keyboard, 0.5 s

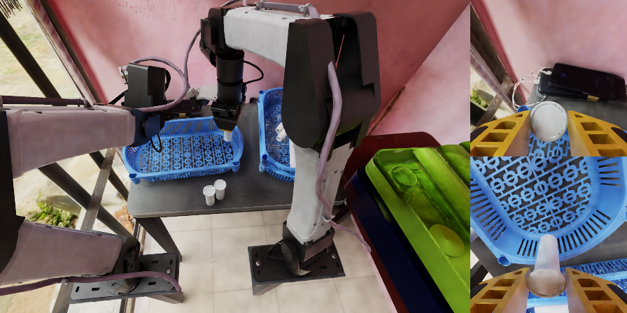R 3 401 415, 1 100 -1, 23 1 97, 29. L -215 385 455, -34 49 80, 92 -1 39, 30. Camera 494, 4 80 60, 100 -5 0

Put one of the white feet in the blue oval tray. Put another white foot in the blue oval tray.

R> a1 f61 w1 k1 q1 x10 L> a1 f62 s2 x11
